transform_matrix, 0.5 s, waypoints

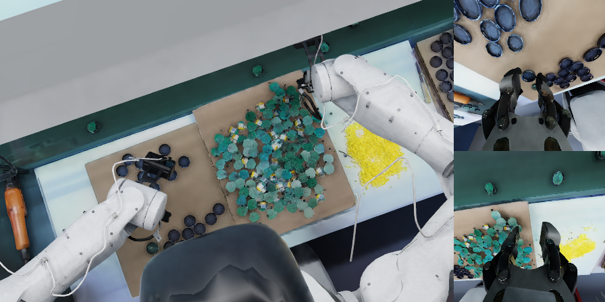R 456 -353 66, 29 -4 -96, -9 -100 1, 42. L 290 108 26, -1 0 -100, -64 -77 0, 28. Camera 183 -38 1296, 14 -5 -99, -33 -94 0
right matrix: 0.951 -0.093 0.294 0.456 -0.086 -0.996 -0.035 -0.353 0.296 0.008 -0.955 0.066; gripper: 0.042
left matrix: 0.766 -0.642 -0.012 0.290 -0.642 -0.766 0.005 0.108 -0.013 0.004 -1.000 0.026; gripper: 0.028

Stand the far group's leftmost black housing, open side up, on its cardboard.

right matrix: 0.951 0.018 0.310 0.359 0.017 -1.000 0.004 -0.264 0.310 0.001 -0.951 0.065; gripper: 0.035
left matrix: 0.764 -0.646 0.000 0.288 -0.646 -0.764 -0.003 0.100 0.002 0.003 -1.000 -0.004; gripper: 0.022
